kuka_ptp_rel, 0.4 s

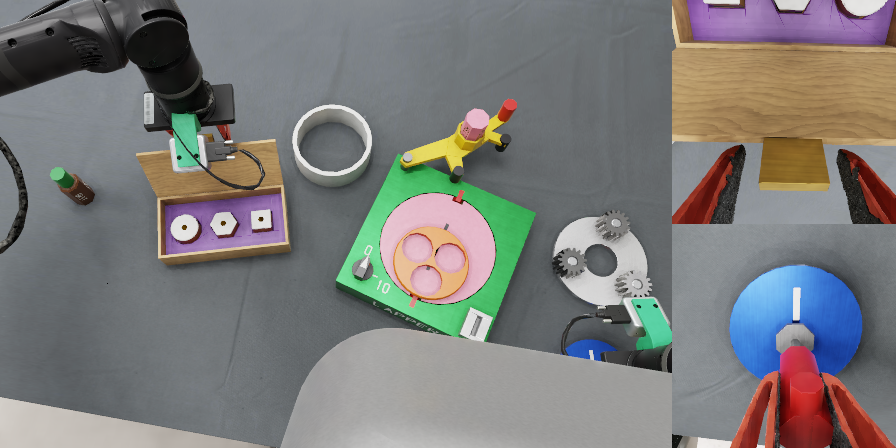R joints 13 117 -33 -29 -88 77, 232 -279 82, 0 0 -100, 16 -99 0, 22. L joints -32 138 -83 9 83 111, 478 296 134, 1 0 -100, -24 97 0, 49. Camera 160 73 787, 31 4 -95, 13 -99 0

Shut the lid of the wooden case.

R: PTP_REL {A1 0.09, A2 -0.15, A3 -0.22, A4 0.72, A5 0.57, A6 -0.41}
R: GRIP(10.3)
L: PTP_REL {A1 1.43, A2 -4.63, A3 14.31, A4 2.27, A5 0.94, A6 -9.81}
L: GRIP(49.7)
